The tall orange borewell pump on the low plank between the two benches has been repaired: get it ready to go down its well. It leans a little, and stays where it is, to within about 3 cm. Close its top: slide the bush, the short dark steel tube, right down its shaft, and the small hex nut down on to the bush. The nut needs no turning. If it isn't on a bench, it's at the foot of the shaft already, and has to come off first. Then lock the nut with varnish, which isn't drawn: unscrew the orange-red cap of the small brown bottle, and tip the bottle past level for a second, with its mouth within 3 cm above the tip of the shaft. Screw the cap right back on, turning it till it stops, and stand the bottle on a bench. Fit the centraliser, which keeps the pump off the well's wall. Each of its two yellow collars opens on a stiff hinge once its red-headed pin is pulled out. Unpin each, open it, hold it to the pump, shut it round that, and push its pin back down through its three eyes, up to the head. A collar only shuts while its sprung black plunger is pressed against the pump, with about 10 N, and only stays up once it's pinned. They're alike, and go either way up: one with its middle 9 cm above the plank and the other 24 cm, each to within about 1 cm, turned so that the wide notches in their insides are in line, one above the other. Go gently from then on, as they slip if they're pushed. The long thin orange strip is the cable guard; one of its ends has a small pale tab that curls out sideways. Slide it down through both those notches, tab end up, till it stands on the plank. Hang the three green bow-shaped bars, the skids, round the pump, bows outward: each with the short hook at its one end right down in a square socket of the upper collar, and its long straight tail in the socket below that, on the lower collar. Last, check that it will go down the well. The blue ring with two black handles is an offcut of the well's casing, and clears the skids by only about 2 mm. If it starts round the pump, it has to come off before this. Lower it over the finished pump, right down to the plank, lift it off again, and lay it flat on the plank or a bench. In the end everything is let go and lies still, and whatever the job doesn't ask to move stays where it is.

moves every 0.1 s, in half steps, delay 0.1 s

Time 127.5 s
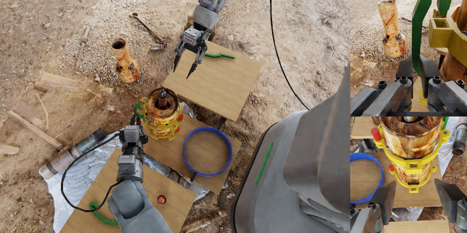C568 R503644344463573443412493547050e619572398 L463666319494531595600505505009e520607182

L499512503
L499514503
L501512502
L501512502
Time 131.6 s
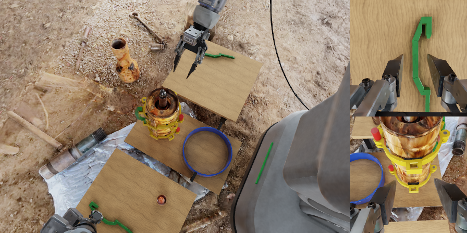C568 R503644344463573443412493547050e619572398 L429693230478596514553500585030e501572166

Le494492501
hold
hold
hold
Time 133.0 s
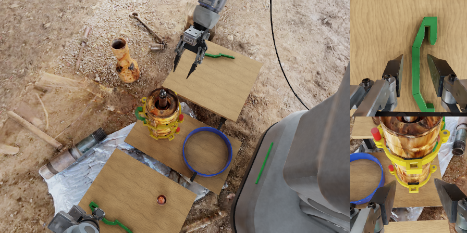C568 R503644344463573443412493547050e619572398 L427702232478597514553500585030e497574172

L502504503502500499470e491492508
L502502503500500500481e491492505
L503502501499500498492
L503502501499500498492
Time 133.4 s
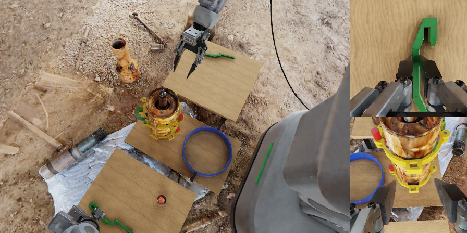C568 R503644344463573443412493547050e619572398 L427703232478596514552500585008e496574172

L501502502500500500492
L502502503
L504502502
L504502502
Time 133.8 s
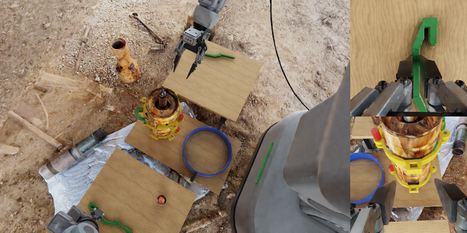C568 R503644344463573443412493547050e619572398 L427703232478596514552500585008e496573172

L504502502
L503502501
L503502501
L503502501
L503502501
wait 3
R510500478489500497500 L503476501
R520500454476500495500 L503448501
R534504423461500492494 L510410510507504501492
R546504403448502490494 L523386524517510502492
R552508394445500488491 L559398542531516501492
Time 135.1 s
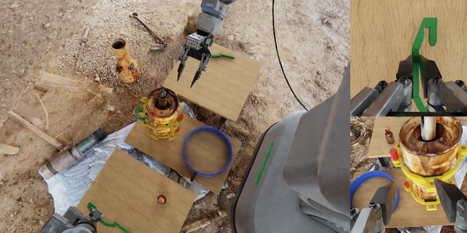C568 R507643331465560428412506547047e620575397 L430691232479596517554497584009e498567166

R552510394445500485494 L584418558540522502492
R550510393445502485492 L606438557544524500492
R552512394445502488494e515568457 L610444552544524500492
R551512400449500488493e514570453 L609448550544526500492
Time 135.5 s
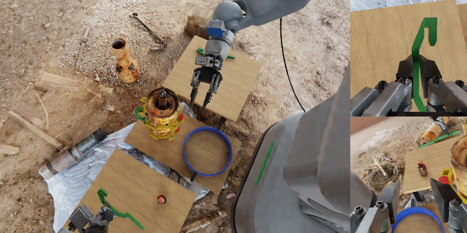C568 R517642309469529410414531540038e622585391 L445674244482586548566475571009e507554155

R546508407452500488495 L609448553544526500492
R531506434466502492495 L607448550541524500492
R524510454477502492500 L607448550543524499492
R511504480488500495500 L604448549544524500492
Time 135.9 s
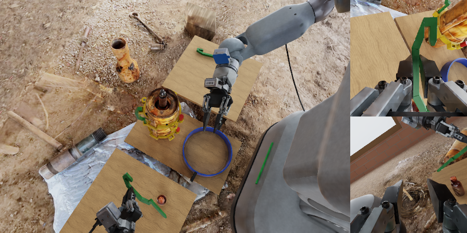C568 R525643292469503405417547528031e624596383 L467662256492565576577456545009e512548151

R505504493 L605450546542522501492
L604448549543524499492
L606448552545526498492
L600450551544524500492
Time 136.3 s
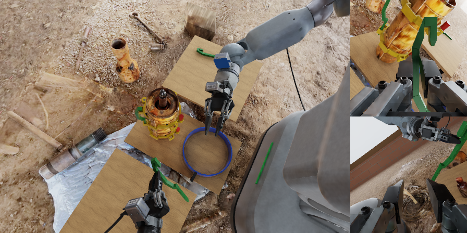C568 R526644290470500405417549526030e624598382 L488650268507536593583446514009e511550151

L601450548542522501492
L596452547541522500492
L589456544539522501492e501568518
L562468532528514500492e507554512
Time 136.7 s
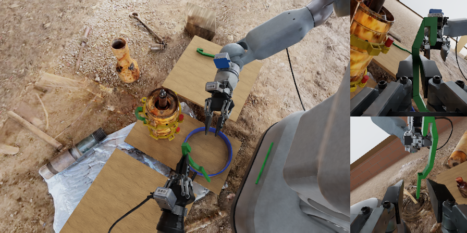C568 R526644290470500405417549526030e624598382 L509638278523506597583447483009e509560155

L538478522519508501492
L517490509508504502492
L504498502
hold
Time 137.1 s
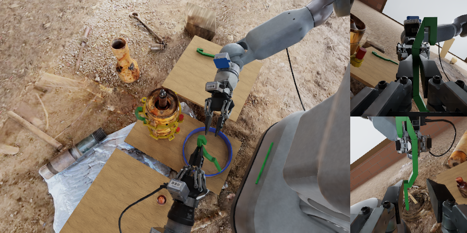C568 R526644290470500405417549526030e624598382 L517635282529495596582450472009e509568157

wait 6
R494500485
R488502470
R484502452
R481502442499500503500
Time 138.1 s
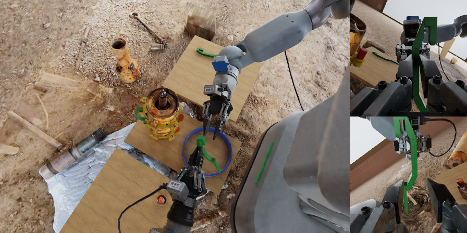C568 R524644286469500405417550527030e622599381 L516635282529495596582450472009e509567157

R486498451
R491498464
R494500478
R497500483
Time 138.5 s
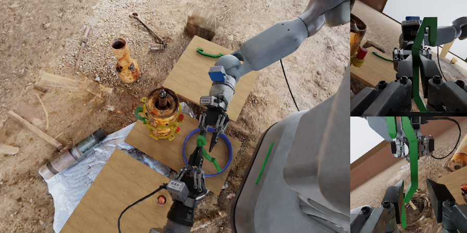C568 R521644278469499405417549527030e620603378 L516635282529495596582450472009e509567157

R501502493500500500470
R501500497500500500470
R502500499500500500481
R502502499500500500492
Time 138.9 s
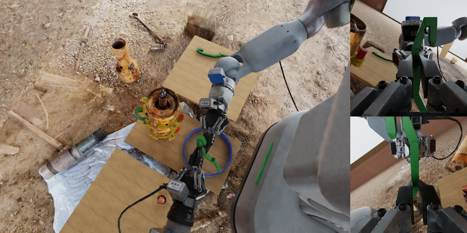C568 R521644276469499405417549526008e619604377 L516635282529495596582450472009e509567157

R502502499500500500492
R502500499500500500492
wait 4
L500498500500500500528
L500498500500500500528
L500498500502500499523
L501498502502500499507
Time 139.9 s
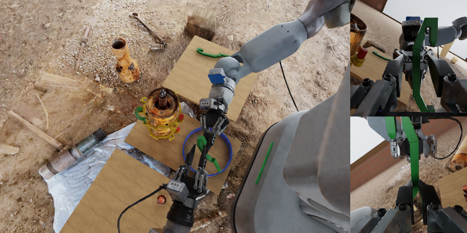C568 R521644276469499405417549526008e619604377 L516635282529495596582451472032e509567156

L496502484
L493502467
L481508439
L478508421
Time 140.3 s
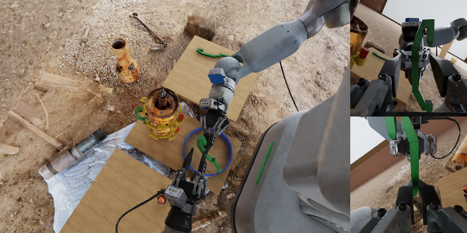C568 R521644276469499405417549526008e620603377 L515634277529494595582451472036e510566156

R495506519504512500492 L474512418e520480479
R490510538509524500492 L477512423e520486482
R487514565514540501492 L482508444
R482514582520552503492 L488508459
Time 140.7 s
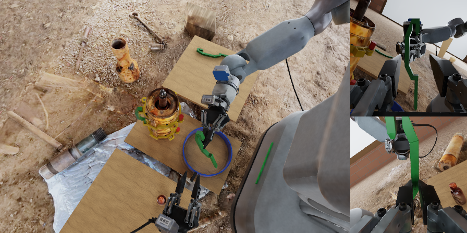C568 R519646282457504410421547540008e626600379 L510635262529494595582451472036e513562153

R487518586520556503492 L496504481
R488514583518556503492 L499504494
R488516583520554503492
R486516584520554503492
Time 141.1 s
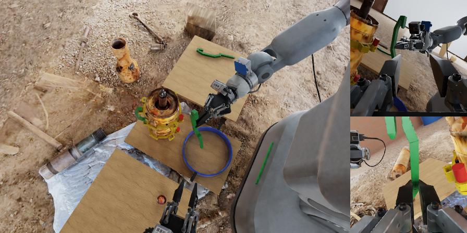C568 R514651302424515437445536575008e641592380 L509636258529494596583451472036e513561152

R486516584520556503492e551500469
R486518584520556503492e545516458
R485516587518556503492 Le510506494
R483518588518556503492 Le512506493
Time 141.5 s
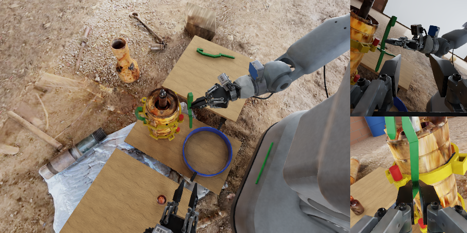C568 R510655321405521476480520596008e650593374 L509636258529494596582451472036e513561152

R483520588517556502492
R484524590519556501492
R481526587522556502492
R479528581520558503492e475582392
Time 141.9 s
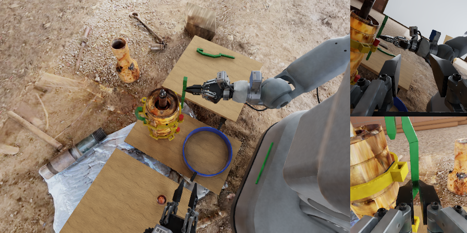C568 R506658340404518519521506598008e651603361 L509636258529494596583451472036e515562151

R471528530513540502492e467574397
R466530480506522499492
R473520469503510498492
R482512473
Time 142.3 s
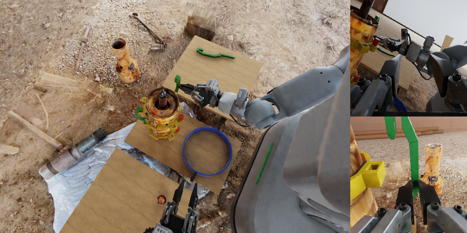C568 R500662344411515544544498590008e645616344 L509636258529494596582451472036e515562151

R492508491
R496504498
hold
hold
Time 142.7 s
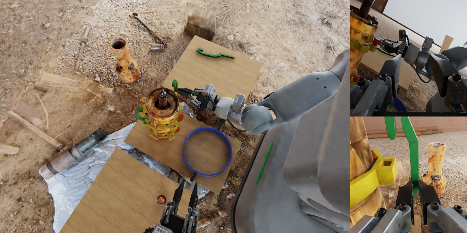C568 R499664341412515545545497589008e643618341 L509636258529494596582451472036e515562151

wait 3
R499502498
R497504495
R497508490
R496510489
R497508490
R499508494
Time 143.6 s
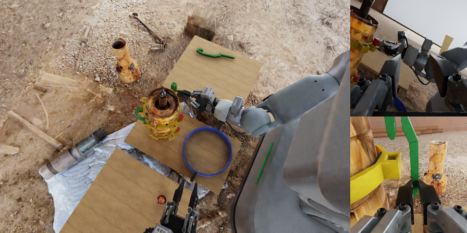C568 R498665340412515545545497589009e641619339 L509636258529494596582451472036e515562151

R497512495498500501492
R498510497
R499510498
R499514498
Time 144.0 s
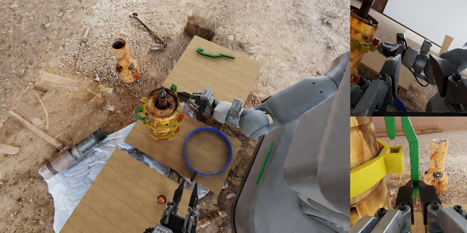C568 R498667339412515545545498589009e640620338 L509636258529494596582451472036e515562151

R499514498
R499512498
R499512498
R499512498
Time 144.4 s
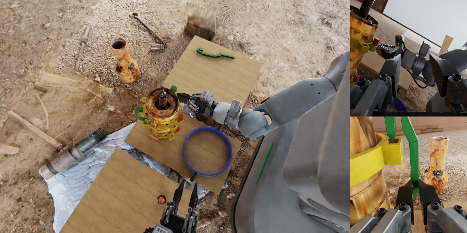C568 R498670339412515545545498589009e640620338 L509636258529494596582451472036e515562151

R499514498
R499514498
R500512500
R500512500
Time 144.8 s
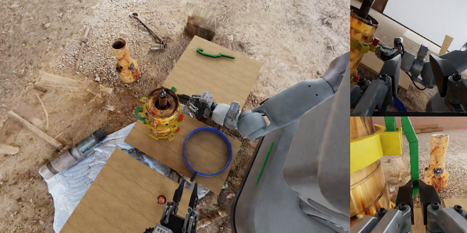C568 R498672339412515545545498589009e639621337 L509636258529494596582451472036e515562151

R497514499
R499512498
R499508498
R499506498
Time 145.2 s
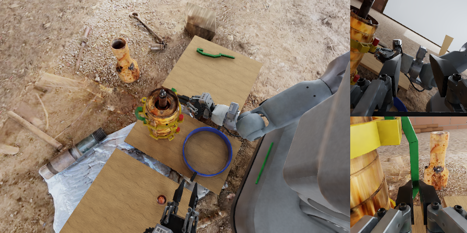C568 R497674339412515545545498589009e638621337 L509636258529494596582451472036e515562151

hold
hold
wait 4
R500500500500500500514
R500500500500500500510
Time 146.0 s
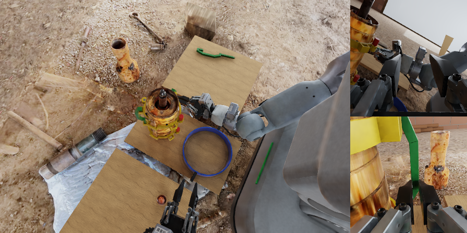C568 R497675339412515545545498589009e638621337 L509636258529494596582451472036e515562151

R500500500500500500507
hold
R512498493
R524496489
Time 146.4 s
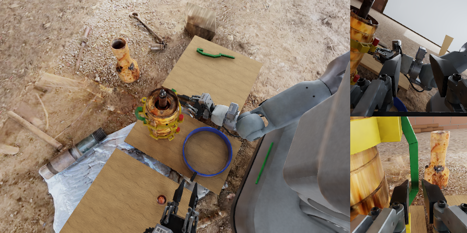C568 R498675339412515545545498589018e639621337 L509636258529494596582451472036e515562151

R551488512499500498507
R569478541499500498507
R570482575494500485510
R564490592488498470507
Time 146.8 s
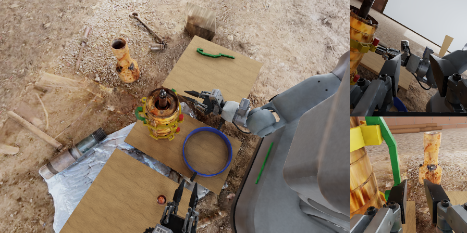C568 R508674344412519544545498590024e646615343 L509636258529494596582451472036e515562151

R549492599483496459505
R540498590479494452500e539422584
R532494585479494452500e522430575
R534498589481496451500
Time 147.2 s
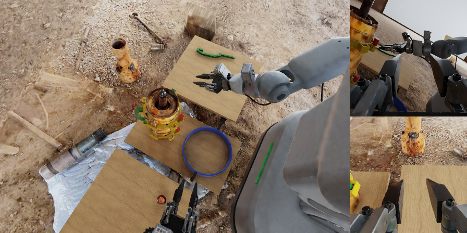C568 R520677362423553536541496591029e656600361 L509636258529494596582451472036e515562151

R532498592483494450500
R529498596484494452500
R529500599482494453500
R531506600481496451500
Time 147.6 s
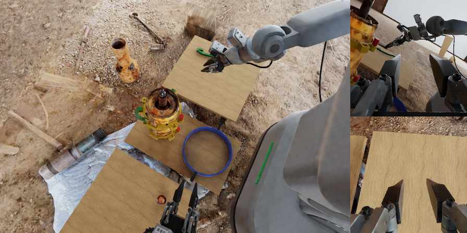C568 R529681378449584522535497594030e652588376 L509636258529494596582451472036e515562151

R532506608485496449500e378362641
R536508615486494448500e332306646
R554516619480494437500e276268623
R576516654480496424500e201230590
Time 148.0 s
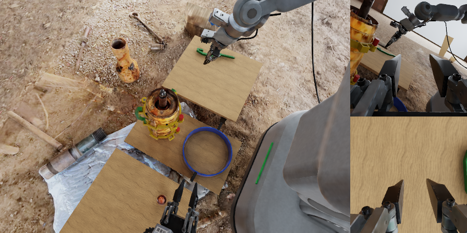C568 R532684387472596507529501596030e633573394 L509636258529494596582451472036e515562151

R592526689485500421500e173244553
R606526739494502421500e154266515
R603510777510508432500e203290496
R586490805525510447500e254320481
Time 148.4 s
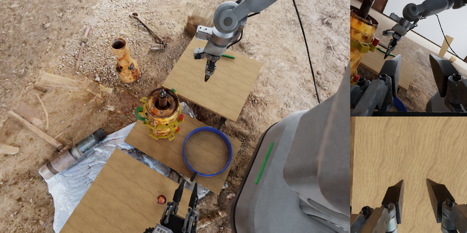C568 R536697373495598483521518596030e606561401 L509636258529494596582451472036e515562151

R562464810534512462500e323352476
R534450770535510477500e393394478
R508456668526504492500e459444489
R505486541506500499500
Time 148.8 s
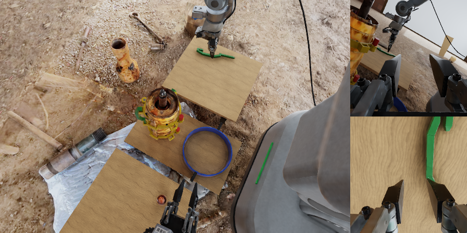C568 R544695409513599495527502596030e580543399 L509636258529494596582451472036e515562151

R505502497
R502502496
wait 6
R503508501
R503514501
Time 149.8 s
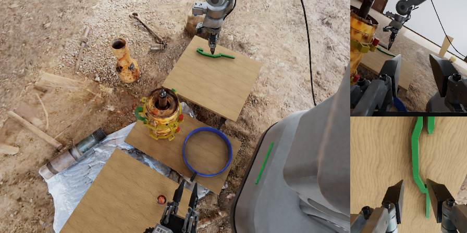C568 R545695411513599496527500596030e578542399 L509636258529494596582451472036e515562151

R501524502e467508487
R498530501e455512482
R507530508
R511530507
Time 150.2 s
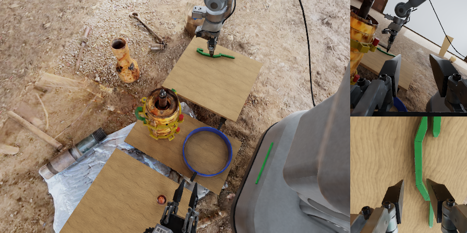C568 R545699411513599496527501596030e573544397 L509636258529494596582451472036e515562151

R504522502
R500514500e468504484
R496506500500500500470e471498486
R504500507502498499470
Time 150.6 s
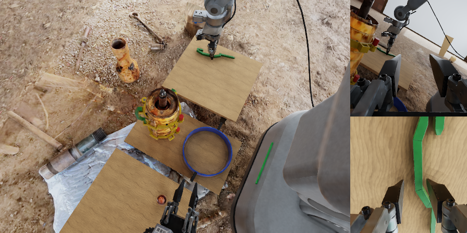C568 R546704411513599495528501596024e570547395 L509636258529494596582451472036e515562151

R501498506500500500481
R499498503500500500492
R498500501500500500492
R500500500500500500492
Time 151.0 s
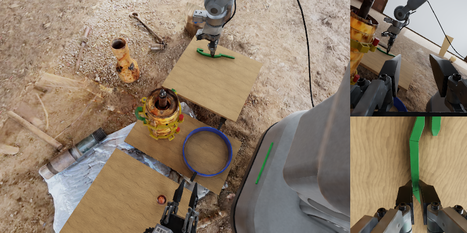C568 R546704411513599495527501596009e570545395 L509636258529494596582451472036e515562151

R499500503
R499498503
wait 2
R498472501
R498446501
R489416476500494509492
R483400450499490519492e543390510
R472424403493486532492e558410513
